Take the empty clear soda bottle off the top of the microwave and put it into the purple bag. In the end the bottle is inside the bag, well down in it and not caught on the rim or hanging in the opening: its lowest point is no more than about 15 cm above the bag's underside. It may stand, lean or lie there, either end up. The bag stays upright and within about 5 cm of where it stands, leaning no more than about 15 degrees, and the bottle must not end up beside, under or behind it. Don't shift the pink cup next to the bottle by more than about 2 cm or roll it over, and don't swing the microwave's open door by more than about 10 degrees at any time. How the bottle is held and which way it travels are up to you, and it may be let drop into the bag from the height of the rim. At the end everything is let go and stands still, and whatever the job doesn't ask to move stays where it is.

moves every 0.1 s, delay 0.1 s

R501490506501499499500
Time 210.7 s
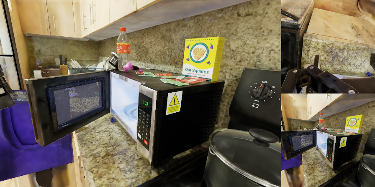C517 R435530315516597518431498572088e324458234

R503480512503499498500
R504466524505498496500
R504461530505498495500
R505457539506498495500
R507458543507497495500
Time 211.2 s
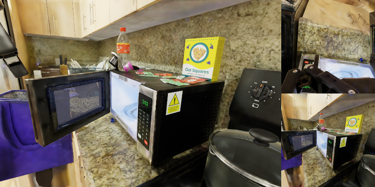C517 R437516325522594526429498570088e326457234

R508460546507497494500
R507461547507498494500
R506463549507498494500
R508464551507497495500
R509467552506497495500
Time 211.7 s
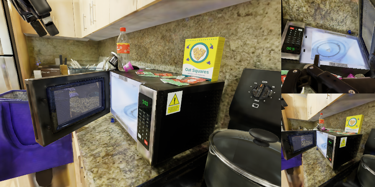C517 R441493352532586541424497565088e335451241

R510468553506497494500
R510470554507498494500
R511472554508498494500
R513474555507497494500
R514475556507497494500
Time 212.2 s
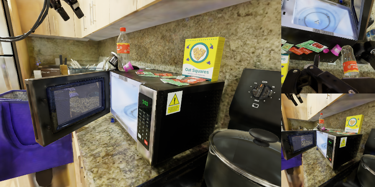C517 R446478378538577552421498561088e345445252

R515477557507497495500
R516478557507497495500
R519481557507497494500
R521484558507497494500
R521489552506498494500
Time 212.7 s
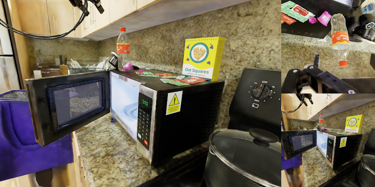C517 R454467408542565563418499557088e359442271

R521491547506498495500
R518494538503499497500
R517497533
R513497523
R510498516
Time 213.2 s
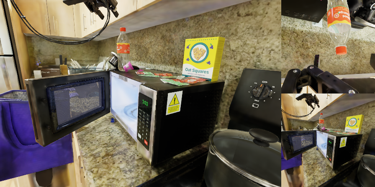C517 R465465430545558568416500555088e371445288

R504499507
R501499503
hold
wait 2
R503503509500500500495
R508506518500500500495
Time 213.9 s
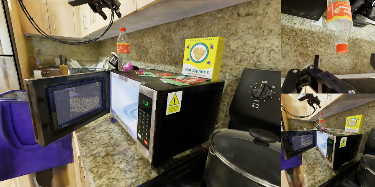C517 R466465432545558568416500555088e374446292

R513509527501500500491
R515510529501500500495
R515510528500499500491
R514512527500499500495
R513511522500500500489
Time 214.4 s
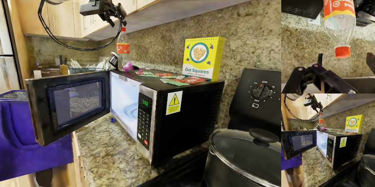C517 R472470445544558568416500554076e380452302

R510509517500500500494
R506505511500500500490
R505504507500500500495
R503502504500500500460
R501500502501500500460
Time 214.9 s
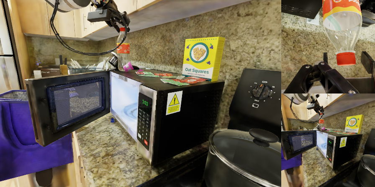C517 R476474451544558568416500554059e385457309

R500499500500500500460
R500500500500500500460
R500501500500500500460
R500500500500500500469
R500500500500500500470
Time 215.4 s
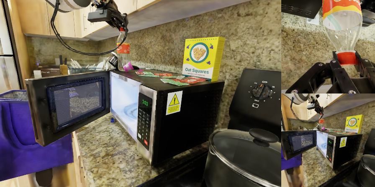C517 R476474451544558568416499554031e385458310

R500500500500500500470
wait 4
R500494500
R500487500
R499476498
R498471497
R498474496
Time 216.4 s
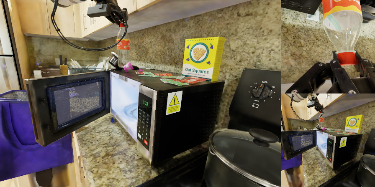C517 R476467451544558569416499554031e385458310

R498480496
R499491498
R500497499
hold
hold
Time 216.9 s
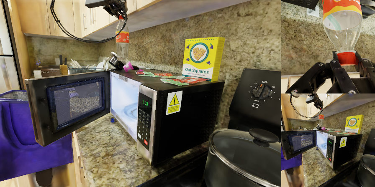C517 R475460450544558568416499554031e384457309

hold
R488500500500498499490
R476500500500497499490
R457500499500495500490
R449500498500494500490
R442501498499493500490
R439502498498493501490
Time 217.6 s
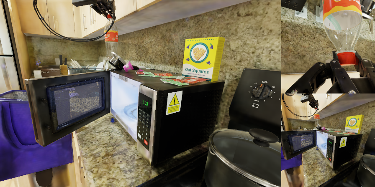C517 R453460450537558572411500546031e376451302

R438501498497492502490
R438500497496492502490
R439501497496492502490
R438501498496492501490
R438501498496491501490
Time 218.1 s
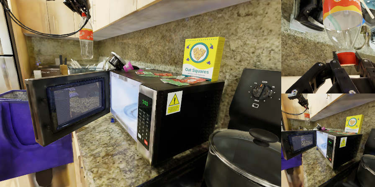C517 R423460450525564573406500533031e368446293

R439501498495491501490
R439501498495491501490
R439501498495491501490
R439505498496491501490
R440509498496491501490
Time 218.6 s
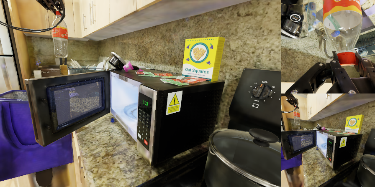C517 R389461449512570571401500516031e361444289

R446523499496492501490
R452534499495493500490
R468548499495495500490
R478555499496496500490
R490561500497498500490
